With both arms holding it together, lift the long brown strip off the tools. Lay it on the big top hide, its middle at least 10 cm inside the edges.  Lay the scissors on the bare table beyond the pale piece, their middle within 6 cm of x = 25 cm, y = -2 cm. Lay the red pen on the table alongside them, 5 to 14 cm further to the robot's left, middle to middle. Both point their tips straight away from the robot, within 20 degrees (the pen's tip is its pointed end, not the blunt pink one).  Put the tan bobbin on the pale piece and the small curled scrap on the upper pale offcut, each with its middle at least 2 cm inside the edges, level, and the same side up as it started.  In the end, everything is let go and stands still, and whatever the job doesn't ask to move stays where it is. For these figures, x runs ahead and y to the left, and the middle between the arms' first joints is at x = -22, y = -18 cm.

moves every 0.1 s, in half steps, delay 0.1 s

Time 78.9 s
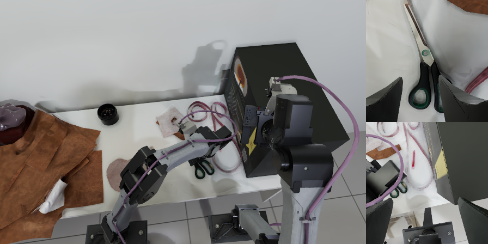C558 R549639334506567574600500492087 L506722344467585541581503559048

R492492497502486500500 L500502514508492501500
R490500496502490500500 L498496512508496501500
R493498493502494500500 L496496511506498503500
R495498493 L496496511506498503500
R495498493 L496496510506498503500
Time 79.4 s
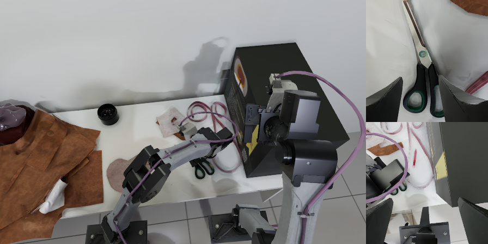C558 R548639335502568574600500497087 L506723344467585541579502561048

R497498493 L496498510
R497500493 L497500506
R499502496 L497500504
hold
R500506502
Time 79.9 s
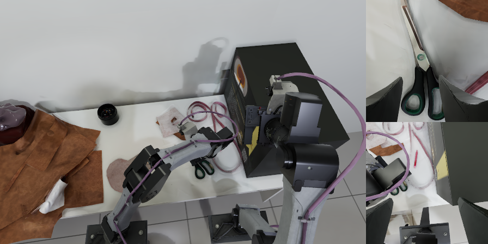C558 R548638334502566575600500498087 L506722346466584543579501562048

R500506502
R500506502
R500504502
hold
hold
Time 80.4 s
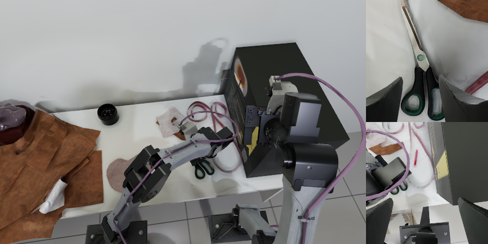C558 R548638334502567574600500498087 L506722346466583543579501562048

hold
L503510496500492500500
L505520495500484500500
L503538492500482500500
L506548491500482498500
L506546491500488498500
